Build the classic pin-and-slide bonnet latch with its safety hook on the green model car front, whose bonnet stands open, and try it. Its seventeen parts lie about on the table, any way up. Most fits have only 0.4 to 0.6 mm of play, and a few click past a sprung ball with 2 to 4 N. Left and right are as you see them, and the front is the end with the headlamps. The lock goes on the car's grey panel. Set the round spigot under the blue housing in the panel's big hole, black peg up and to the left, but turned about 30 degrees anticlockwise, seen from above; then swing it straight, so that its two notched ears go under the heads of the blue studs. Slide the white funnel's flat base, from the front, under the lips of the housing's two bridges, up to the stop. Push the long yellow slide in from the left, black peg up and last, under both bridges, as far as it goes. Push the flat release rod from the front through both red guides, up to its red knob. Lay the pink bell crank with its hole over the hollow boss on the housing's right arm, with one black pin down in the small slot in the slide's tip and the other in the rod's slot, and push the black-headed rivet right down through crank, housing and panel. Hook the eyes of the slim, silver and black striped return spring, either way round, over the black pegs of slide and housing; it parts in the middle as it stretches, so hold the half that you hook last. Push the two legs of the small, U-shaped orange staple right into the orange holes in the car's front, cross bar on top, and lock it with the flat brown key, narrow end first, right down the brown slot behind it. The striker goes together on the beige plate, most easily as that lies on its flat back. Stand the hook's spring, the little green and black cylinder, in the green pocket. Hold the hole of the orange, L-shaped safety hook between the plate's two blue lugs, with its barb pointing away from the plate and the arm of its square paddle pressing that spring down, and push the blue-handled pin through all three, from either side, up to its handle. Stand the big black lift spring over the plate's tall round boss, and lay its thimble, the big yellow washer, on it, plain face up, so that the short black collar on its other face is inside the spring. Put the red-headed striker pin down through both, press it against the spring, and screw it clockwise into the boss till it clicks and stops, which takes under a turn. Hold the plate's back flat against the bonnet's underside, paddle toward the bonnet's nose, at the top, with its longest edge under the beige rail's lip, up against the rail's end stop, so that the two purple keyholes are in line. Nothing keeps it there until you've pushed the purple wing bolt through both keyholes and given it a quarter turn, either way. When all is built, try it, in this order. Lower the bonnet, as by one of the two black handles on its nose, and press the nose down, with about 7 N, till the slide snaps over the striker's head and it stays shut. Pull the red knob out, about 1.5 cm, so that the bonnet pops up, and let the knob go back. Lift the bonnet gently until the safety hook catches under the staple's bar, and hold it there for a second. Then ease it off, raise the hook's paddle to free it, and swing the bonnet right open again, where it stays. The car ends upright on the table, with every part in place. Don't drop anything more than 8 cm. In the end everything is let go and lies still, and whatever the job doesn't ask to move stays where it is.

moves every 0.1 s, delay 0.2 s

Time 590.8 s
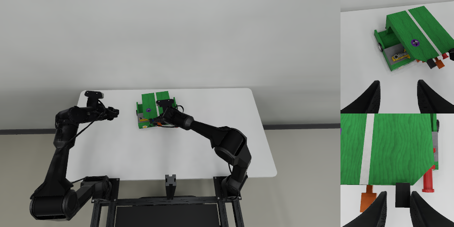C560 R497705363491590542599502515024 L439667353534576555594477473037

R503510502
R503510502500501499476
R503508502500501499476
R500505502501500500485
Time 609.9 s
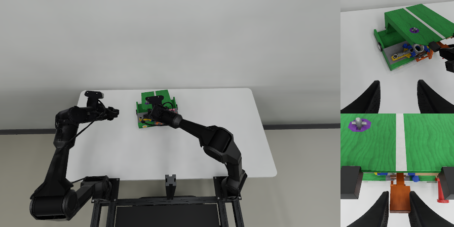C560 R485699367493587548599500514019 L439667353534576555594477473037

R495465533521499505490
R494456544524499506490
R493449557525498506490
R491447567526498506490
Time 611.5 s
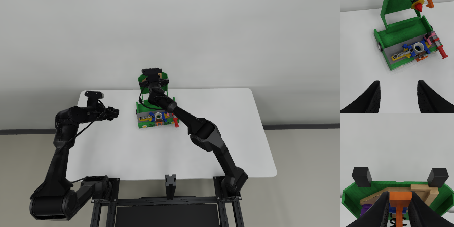C560 R478676413487543589599500515020 L439667353534576555594477473037

R498493512505500502490
R498494511504499501490
R498494510504499501490
R498493511505499501490
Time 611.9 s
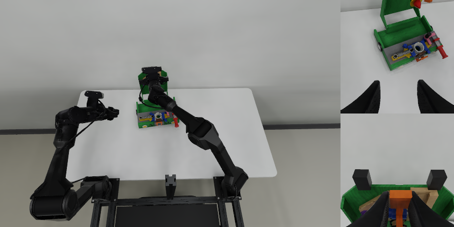C560 R478676418487540591599501514020 L439667353534576555594477473037

R498494511505500502490
R498494511505500502490
R498494509504500501490
R499493506503499501490
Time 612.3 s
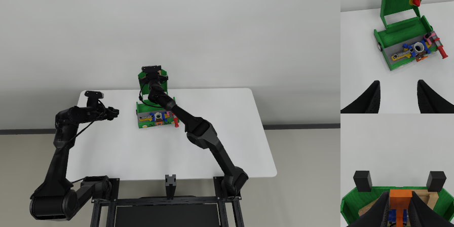C560 R477677421486537592599501514019 L439667353534576555594477473037

R499493504
R499493503502499501514
R499493503502499501511
R500494502502499501508
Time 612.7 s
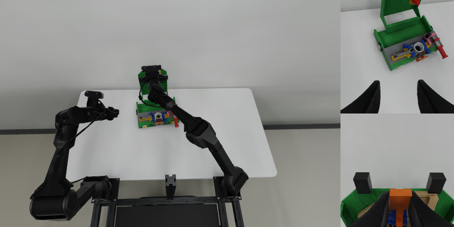C560 R477677422487536592599501514020 L439667353534576555594477473037

R498493500
R496493498
R497494497
R497496497
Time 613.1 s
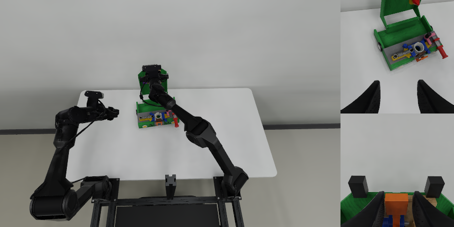C560 R478677424486534593599501514028 L439667353534576555594477473037

R498497498
R499497498
R499497499
R499497499
R499497499
R499497499
R500498499
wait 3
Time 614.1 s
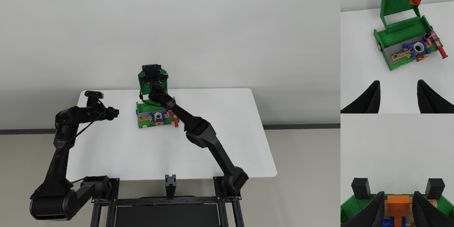C560 R478675423486534593599501515028 L439667353534576555594477473037

R500503500
R500503500
R506498487499500500511
R511494474500500500511
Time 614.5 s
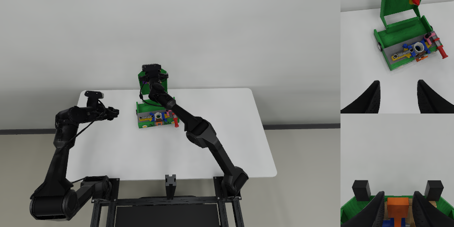C560 R478675423486533593599501515028 L439667353534576555594477473037

R510492476500500501506
R509487475501500502512
R510489476501500500511
R511492476501500500506
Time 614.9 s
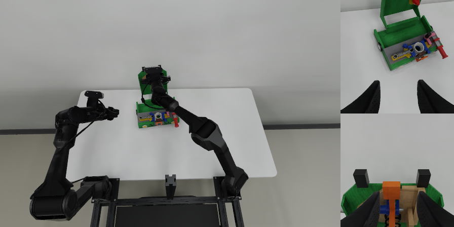C560 R481673416486534593599501515041 L439667353534576555594477473037

R507495484
R506496487500500500511
R506497488500500500511
R506497488500500500506
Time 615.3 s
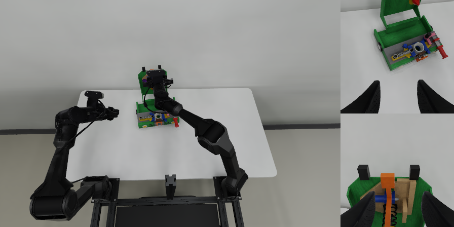C560 R484670409485533593599502515050 L439667353534576555594477473037

R505497489
R505498491
R505498492
R505499492
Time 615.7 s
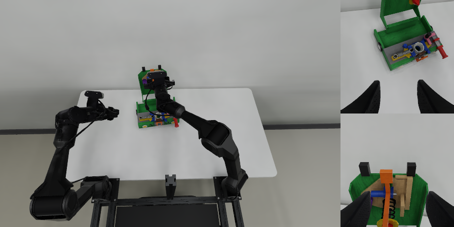C560 R485668405485533593599502516057 L439667353534576555594477473037

R505499492
R504499494
R503500497
R503501499
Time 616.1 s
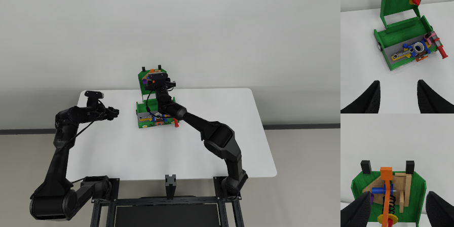C560 R486667403484533593599502516057 L439667353534576555594477473037

R503502500
R503502500
R503501500
R502501501
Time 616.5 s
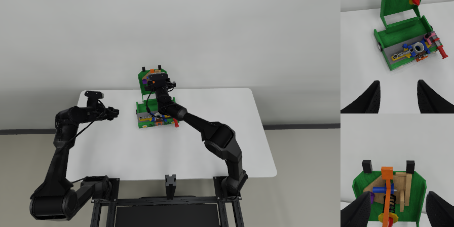C560 R486667402484533593599502517057 L439667353534576555594477473037

R502501501
R502501501
hold
hold
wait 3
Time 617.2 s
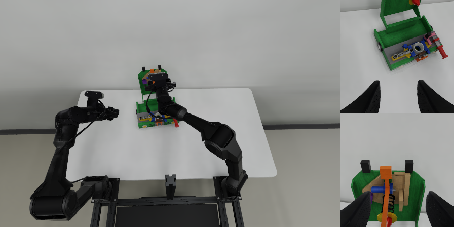C560 R486667402484533593599502516058 L439667353534576555594477473037

hold
hold
hold
hold
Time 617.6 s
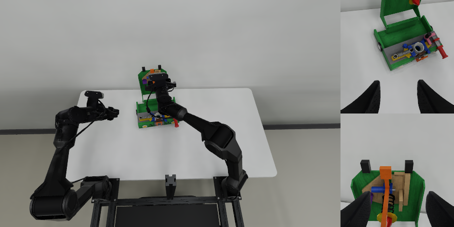C560 R486667402485533593599502516058 L439667353534576555594477473037

hold
hold
hold
hold
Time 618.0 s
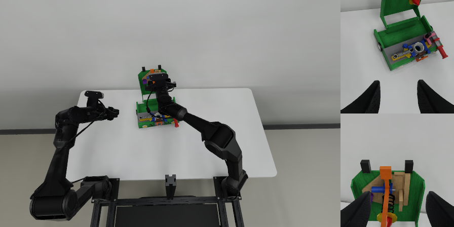C560 R486667402485533593599502516058 L439667353534576555594477473037

hold
hold
hold
hold
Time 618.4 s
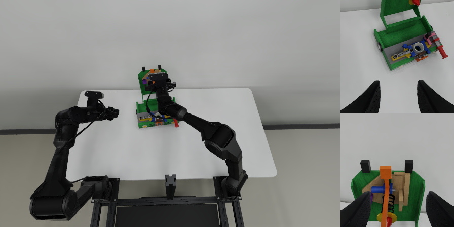C560 R486667402485533593599502516058 L439667353534576555594477473037

done
